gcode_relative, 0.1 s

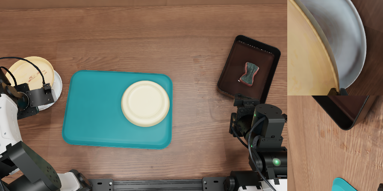R 244 -246 170, 76 2 -65, -65 -2 -76, 69. L 290 425 109, 32 8 -95, -90 -28 -33, 3. Camera 27 41 900, 33 0 -94, -2 -100 -1

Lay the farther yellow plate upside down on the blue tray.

T1 G91 G1 X0.0 Y0.0 Z0.0 A0.0 B0.0 C0.0 S69.9
T2 G91 G1 X0.8 Y-5.7 Z6.9 A-3.0 B0.2 C1.8 S0.0
